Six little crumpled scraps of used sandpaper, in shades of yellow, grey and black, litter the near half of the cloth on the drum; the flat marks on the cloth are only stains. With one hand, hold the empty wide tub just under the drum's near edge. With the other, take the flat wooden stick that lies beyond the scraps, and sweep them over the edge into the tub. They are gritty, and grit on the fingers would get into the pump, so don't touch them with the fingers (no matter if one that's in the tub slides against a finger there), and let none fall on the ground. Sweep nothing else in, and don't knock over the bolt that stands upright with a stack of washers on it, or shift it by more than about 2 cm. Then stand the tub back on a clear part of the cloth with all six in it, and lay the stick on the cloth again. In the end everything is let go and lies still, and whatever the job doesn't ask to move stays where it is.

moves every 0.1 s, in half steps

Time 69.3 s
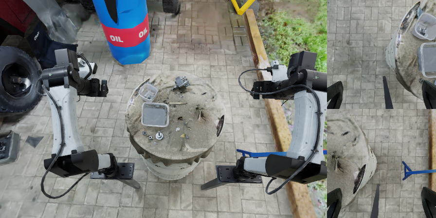C560 R606648356501589546600500498098 L429648358502589546600499498098

R488508504498494498500 L508508499500506500500
R477518508498486498500 L513516496500512502500
R458534517495474497492 L527526494503524504494
R445542525495464495492 L538528494509534505494
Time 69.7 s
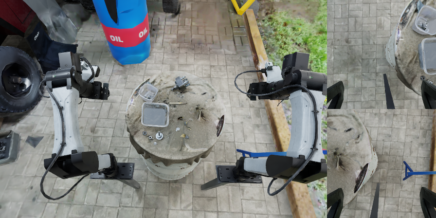C560 R602652357497590544600500506093 L430653357503590543600500493095

R457530519497472494500 L534516495509528503500
R457532519495470493494 L538520494509534503494
R449536522497464492494 L546528497511540502494
R453536520495466495500 L544528495509536503500
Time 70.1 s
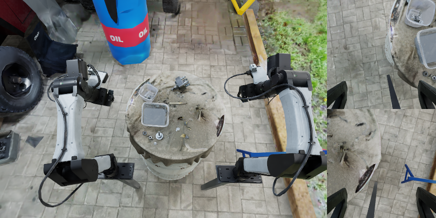C560 R594658360492591540597499523085 L435659355508589544597502477088

R451540520495464493494 L547528492509540503494
R445542523495462493494 L552532494509544503494
R451536520497466492500 L545528493507538503500
R451540520495464493493 L547530492509540503494
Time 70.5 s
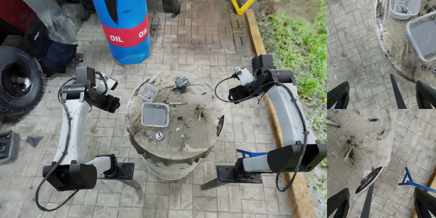C560 R585665364488593535592497540078 L441665353514589543591505460081

R445542523495460493493 L550532494511544502494
R451536520495464495500 L545526493508538501500
R447542521495462495494 L547530492506540501494
R441542524497460494494 L552532494508544501494
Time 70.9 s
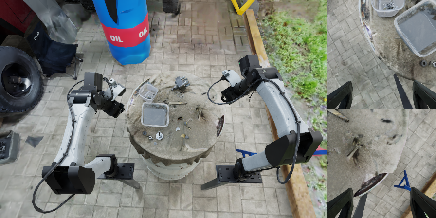C560 R577671367485595529583495556069 L447672352520589541582508443073

R446536519495464497500 L545528493508540501500
R444542517493462497494 L547530490508540501494
R439542522495460497494 L551532492510544500494
R443532521498464498500 L547528490508538501500
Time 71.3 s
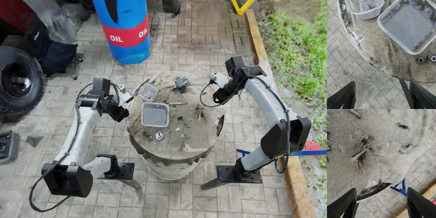C560 R569680370484597521571496570062 L454679350526589538569510429067

R439532524496460499493 L547530490508540501494
R436528531498458500493 L551532492508544501494
R438518530502462502500 L545528491506538499500
R436522531502460502494 L547532490506540499494
